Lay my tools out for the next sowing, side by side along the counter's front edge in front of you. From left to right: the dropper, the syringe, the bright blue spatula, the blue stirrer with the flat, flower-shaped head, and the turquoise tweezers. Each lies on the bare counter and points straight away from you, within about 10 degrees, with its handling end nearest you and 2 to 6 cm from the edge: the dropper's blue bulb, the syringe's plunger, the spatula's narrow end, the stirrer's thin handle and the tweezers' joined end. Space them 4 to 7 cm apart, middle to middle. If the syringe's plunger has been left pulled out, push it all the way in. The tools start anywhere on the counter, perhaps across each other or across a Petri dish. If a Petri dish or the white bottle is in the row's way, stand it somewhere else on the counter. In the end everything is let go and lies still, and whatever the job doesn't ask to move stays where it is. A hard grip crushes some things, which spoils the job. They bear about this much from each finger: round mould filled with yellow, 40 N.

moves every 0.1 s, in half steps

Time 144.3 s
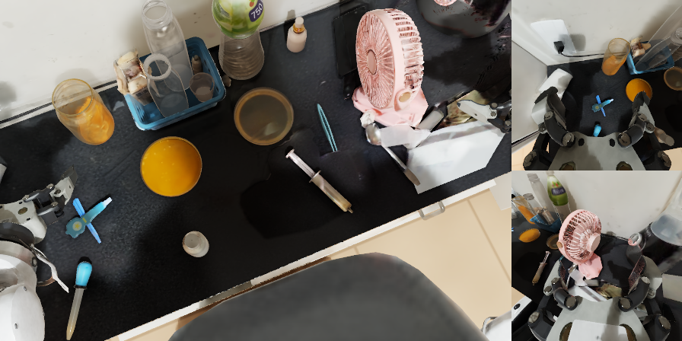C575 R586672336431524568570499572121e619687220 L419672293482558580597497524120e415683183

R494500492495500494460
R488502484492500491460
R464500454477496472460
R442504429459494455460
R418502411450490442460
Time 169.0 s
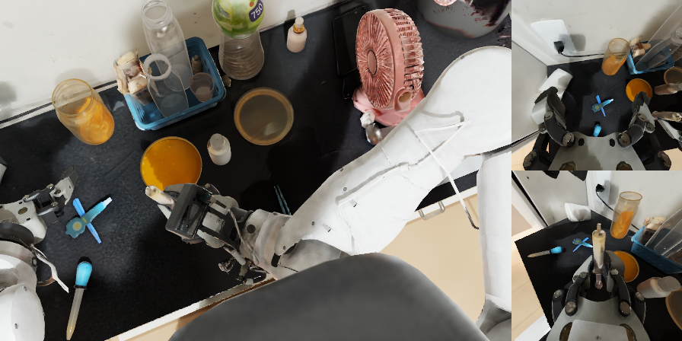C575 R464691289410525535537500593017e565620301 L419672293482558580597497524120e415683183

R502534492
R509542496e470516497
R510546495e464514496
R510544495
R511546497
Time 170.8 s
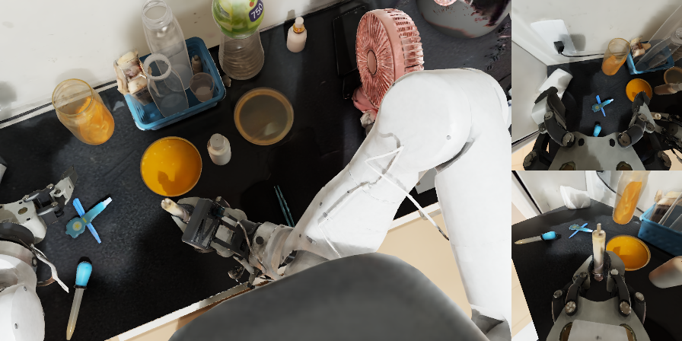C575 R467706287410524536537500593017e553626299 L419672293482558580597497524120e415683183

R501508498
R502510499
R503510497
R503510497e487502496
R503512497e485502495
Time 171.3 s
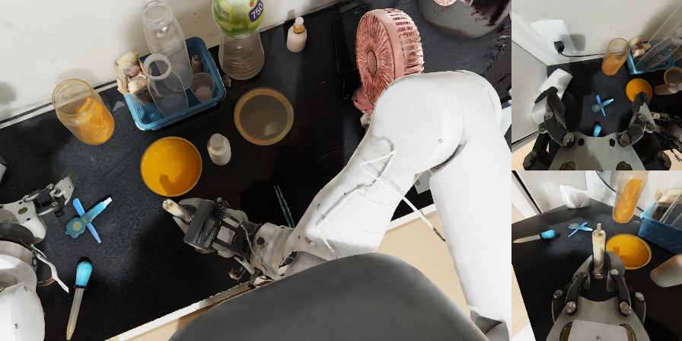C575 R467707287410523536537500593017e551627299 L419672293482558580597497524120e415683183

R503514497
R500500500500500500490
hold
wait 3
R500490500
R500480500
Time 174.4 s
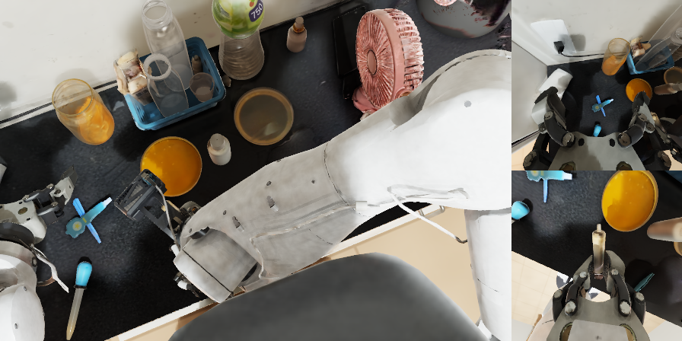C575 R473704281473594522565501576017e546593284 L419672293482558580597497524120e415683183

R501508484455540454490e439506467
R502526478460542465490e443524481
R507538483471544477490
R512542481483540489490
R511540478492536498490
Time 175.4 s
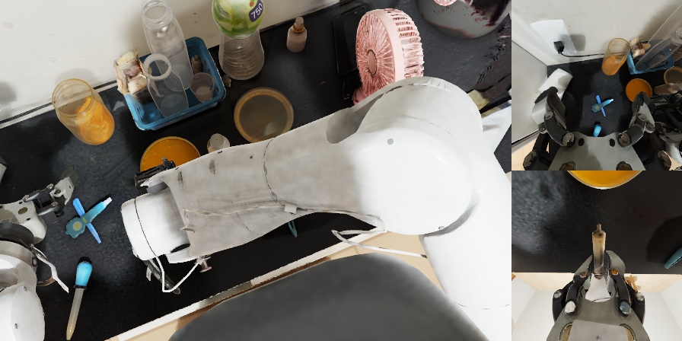C575 R476714274499600499592501538017e535598280 L419672293482558580597497524120e415683183

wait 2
R501504496
R501508496
R501522496
R501532496
R503526497501502498517e487512496
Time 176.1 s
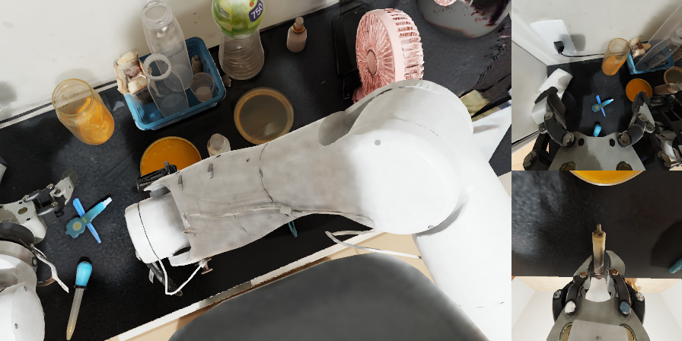C575 R476718273499600499592501538017e533600281 L419672293482558580597497524120e415683183

R501516498500502500517e489506495
R500506500500500500514
hold
hold
hold
hold
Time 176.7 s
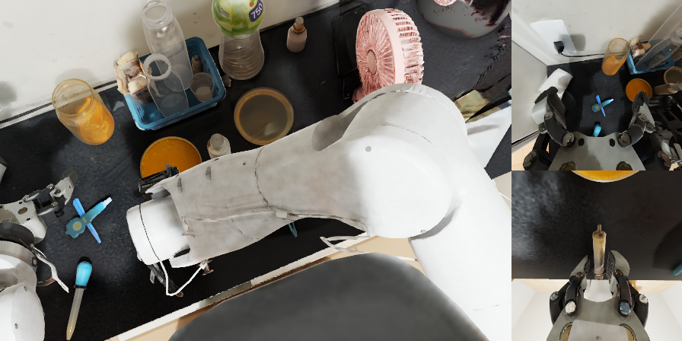C575 R476719273499600499593501538032e532601280 L419672293482558580597497524120e415683183

R500492500 L500506492494502498460
R500484500 L503514482490504497460
R499450502 L503538447470512495460e455456468
R503422503 L509564413450520492460e427420449
R525416528501500502528 L499578391438522498462
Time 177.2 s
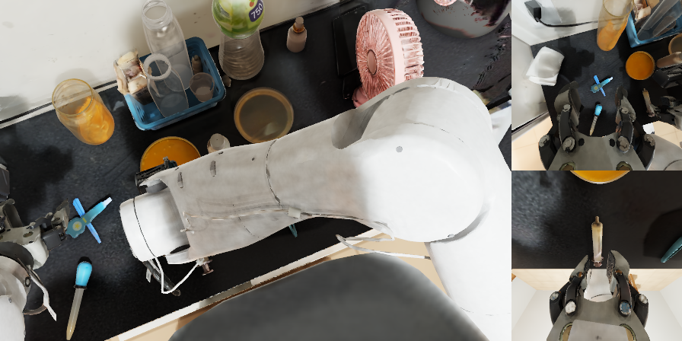C575 R478709274500600499593501538037e537594279 L423682279495578562599496513054e406671177

R551426546501500502528 L501588377429526500477
R578456569502500501518e569444493 L502592373426528503492e431346473
R595482580e568456497 L499592375429528508500
R609494590 L496582399443522510500
R606496587 L498572422455518510500
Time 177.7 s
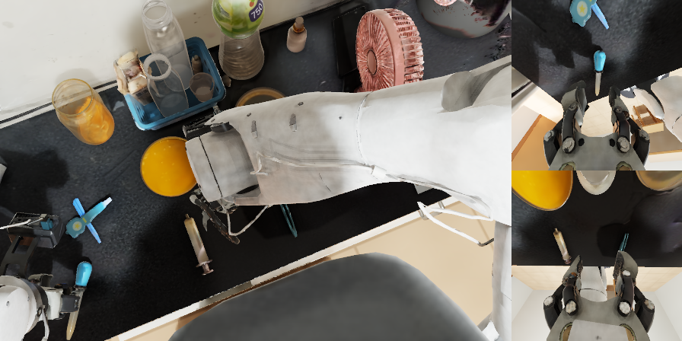C575 R499701292499600500592501539060e555584280 L425705250501600508599500490039e392643174

R605498583 L497546460476512505500
R605500583 L498522487491504502500
R598500579 L498508499
R589500572
R559498549e547506510 Le497482503
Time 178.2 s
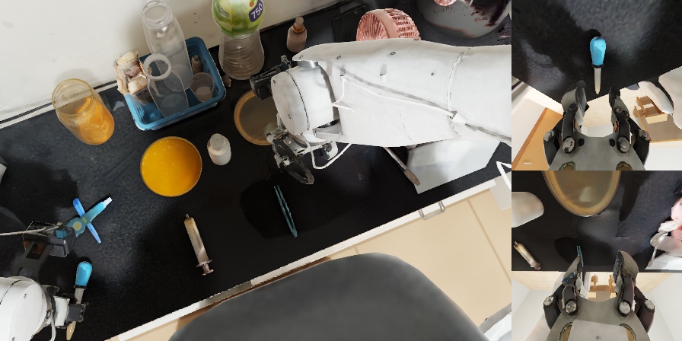C575 R522701310500600499592501539060e570583282 L424709246499600500599501487039e391640176

R532498526e533506508 Le497480503
R510500507 L496498499
hold
hold
hold
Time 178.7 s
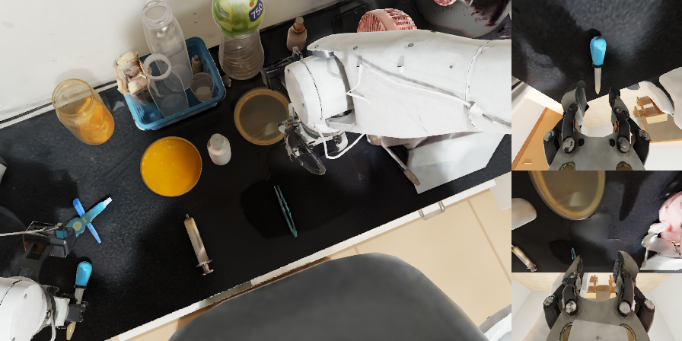C575 R526701314499600500592501538060e574583283 L424709246499600500599501487039e391638176

hold
hold
hold
hold
L500504500
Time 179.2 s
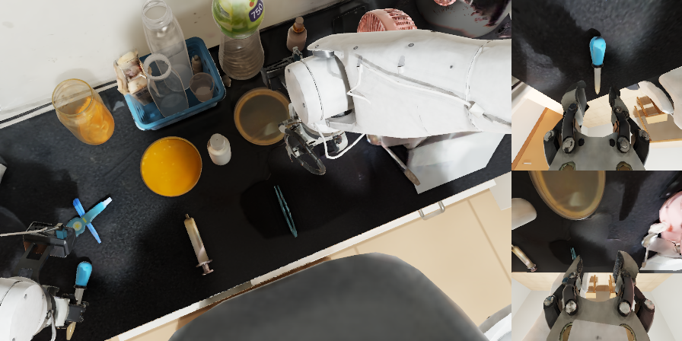C575 R526701314499600500592501538060e574583283 L424709246499600500599501487039e391638176

L499508498
L495522494
L496536493500502500500
L498542493
L500542494
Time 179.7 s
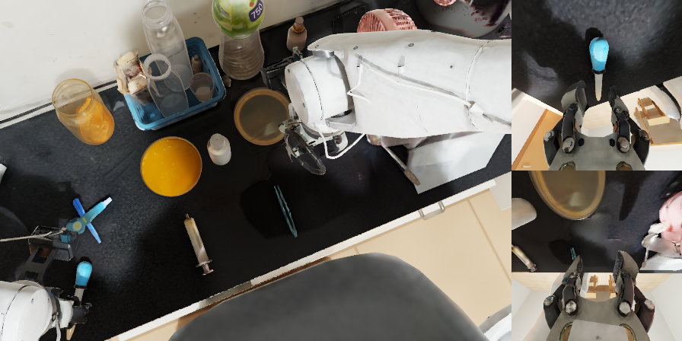C575 R526701314499600500592501538060e574583283 L424716246499600501599501486039e391638176

L501528496e500498508
L501516496e498492508
L496504501499500502461
L498502501499500502461
L498502501500500500476
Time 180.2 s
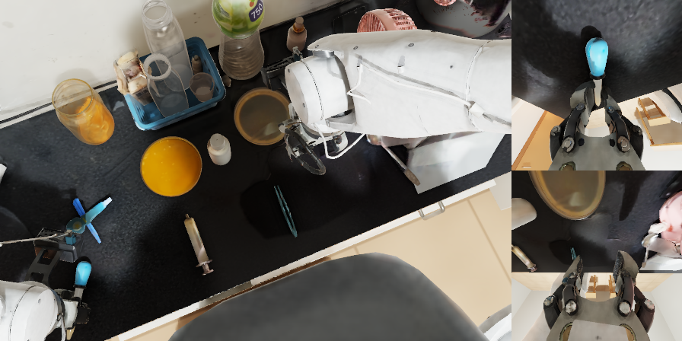C575 R526701314499600500592501538060e574583283 L424719245499600501599501486009e391638177

L500500500500500500491
L498500499500500500492
L498500499500500500491
L500490500
L500480500
L505458506500510500492
L510444509500520500492
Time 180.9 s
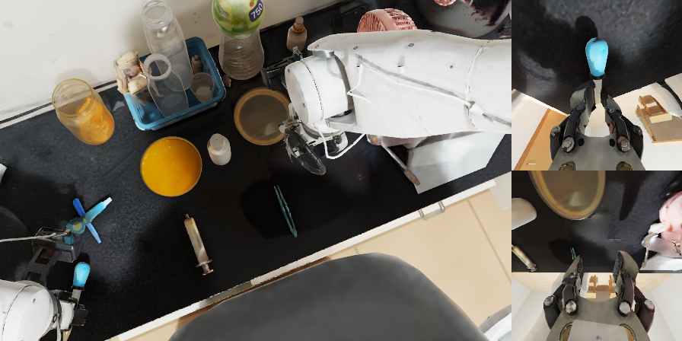C575 R526701314499600500592501538060e574583283 L424714245500600499598500481009e391637178

L522458523502546501492
L536480534502570501492
L546494536502582499491
L546498536501586498492e501500559
L544500534500588500492e502494563
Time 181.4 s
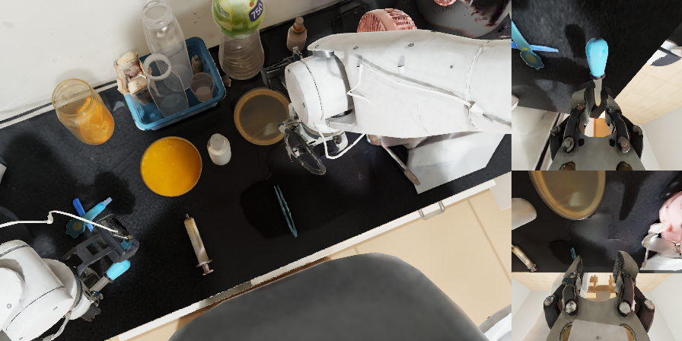C575 R526701314499600500592501538060e574583283 L434710253500600500564500423009e391639189

L543498538502588501492
L546498536502586501492
L546500536500586500492
L546500536500588500492e514488567
L546500536500588500492e513432575
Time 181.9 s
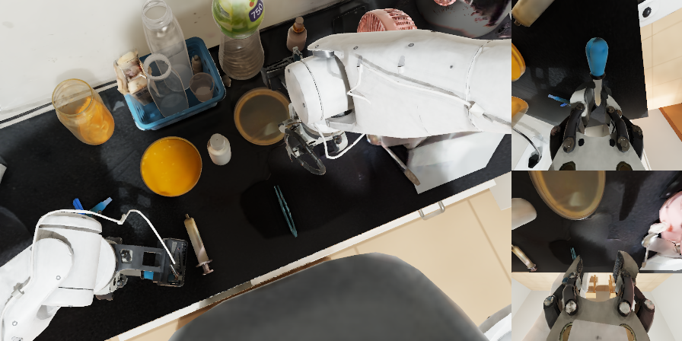C575 R526701314499600500592501538060e574583283 L446710263502600501486501401009e394636205

L542500535501588502492
L534498535501586504492
L527498535500602508492e593308602
L525500536499618510492e598352593
L521500529497618512492e597382581
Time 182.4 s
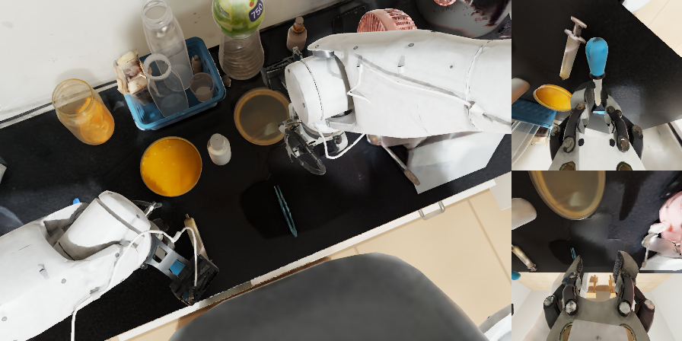C575 R526701314499600500592501538060e574583283 L459711272506600505434508425009e404610223

L519502522494616515492e599400573
L505502510492588514492e586418554
L494500500492556514492e568436537
L487498502498516508492
L495500503
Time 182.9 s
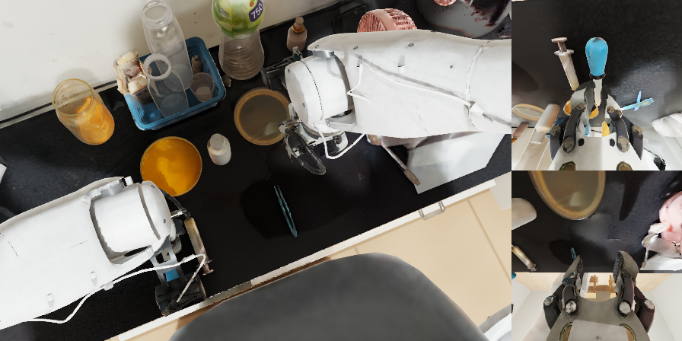C575 R526701314499600500592501538060e574583283 L461711275501600500407501462009e417597232

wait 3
L500502500
L500506500
L500518500e525488514
L501530498e531490522
L494532500
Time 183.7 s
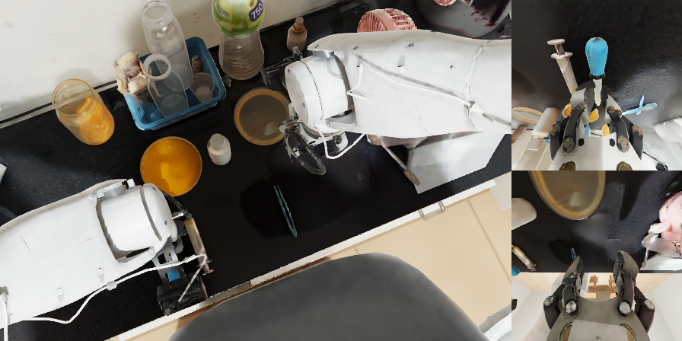C575 R526701314499600500592501538060e574583283 L462714275502600501407502462009e420596234

L496532499
L499524498499500502518
L501514498499500502518e519494512
L500506500500500500514e519490508
L495500503
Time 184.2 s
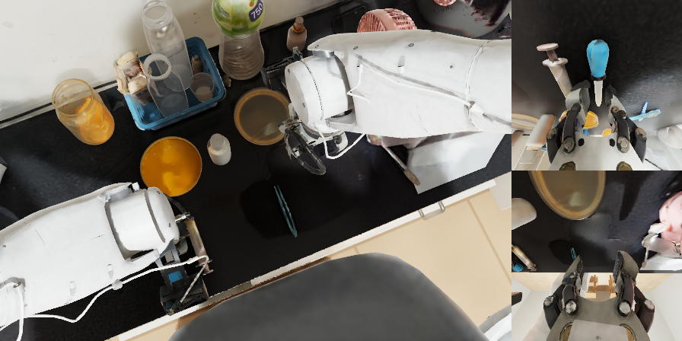C575 R526701314499600500592501538060e574583283 L461719274501600500408501462025e423597237

hold
hold
hold
L500490500
L500482500
L500460500500500500518
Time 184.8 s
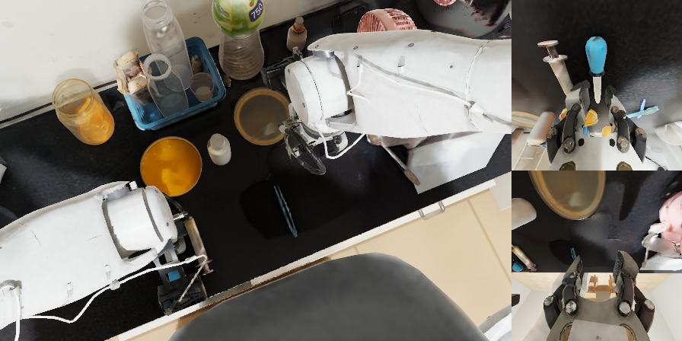C575 R526701314499600500592501538060e574583283 L461718275501600501407501462026e423595236

L502444499500500500518e513452477
L494456507500486500511e512462481
L481476509499472502500
L464492515499446502500
L455496518502428501500
